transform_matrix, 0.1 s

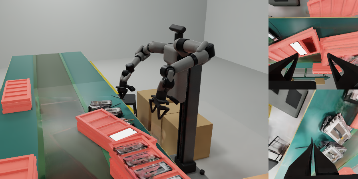R 357 -178 99, 15 11 -98, 83 53 19, 5. L 368 467 249, 25 0 -97, 2 100 1, 89. Camera 929 1630 860, -33 -88 -34, -94 35 0
right matrix: -0.542 0.827 0.151 0.357 0.840 0.531 0.110 -0.178 0.011 0.186 -0.982 0.099; gripper: 0.005
left matrix: -0.968 0.016 0.252 0.368 0.017 1.000 0.002 0.467 -0.252 0.006 -0.968 0.249; gripper: 0.089

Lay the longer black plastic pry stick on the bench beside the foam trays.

right matrix: -0.542 0.826 0.152 0.357 0.840 0.532 0.104 -0.180 0.005 0.184 -0.983 0.101; gripper: 0.001
left matrix: -0.968 0.016 0.252 0.368 0.018 1.000 0.003 0.468 -0.252 0.007 -0.968 0.249
